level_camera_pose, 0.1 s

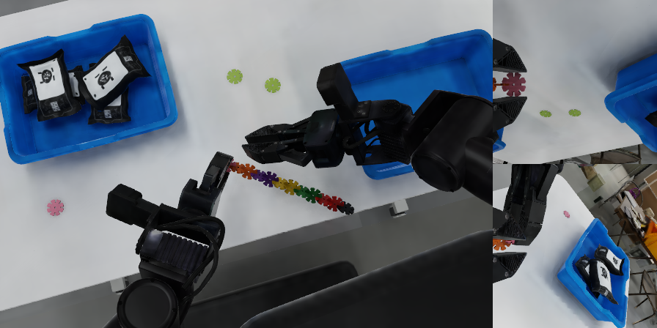R 11 867 230, -86 51 4, 29 42 86, 15. L -42 913 204, 26 70 67, 23 -72 66, 31. Camera 1008, 0 97 22, 100 0 0
R503717308414551504529542586015 L489728301526570567523428566031

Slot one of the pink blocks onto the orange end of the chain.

R504717303417555512531528591016 L487726304522577560526436573016
